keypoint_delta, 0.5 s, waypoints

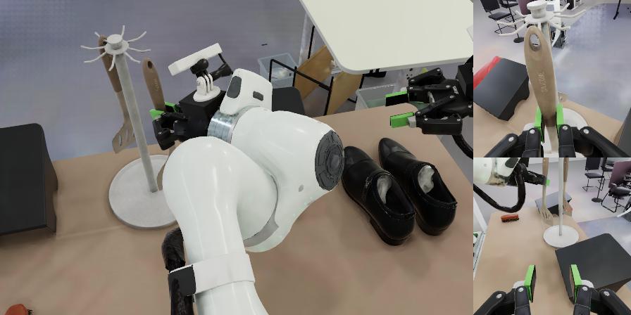R 271 535 557, -95 31 4, 4 0 100, 48. L -125 527 542, -68 39 62, 68 1 73, 18. Camera 857, 0 76 64, 100 0 0

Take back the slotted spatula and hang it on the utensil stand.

R500500500500500504500500495 L490505510489501487513501513
